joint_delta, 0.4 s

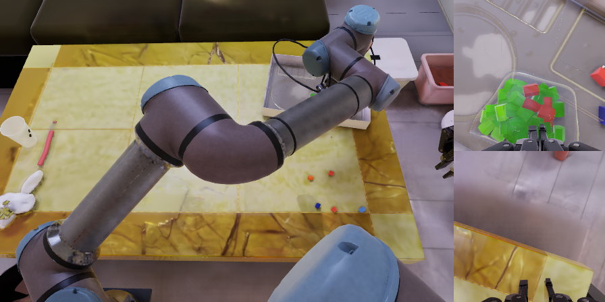R joints 42 -111 127 -106 -90 -155, 316 -456 202, 0 0 -100, -95 -31 0, 19. L joints 38 -29 41 -103 -89 -251, 641 -287 44, 2 -1 -100, 34 -94 2, 4. Camera 1 -1 857, 49 5 -87, 2 -100 -4

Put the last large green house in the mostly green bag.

R500500500500500500501 L500500500500500500515
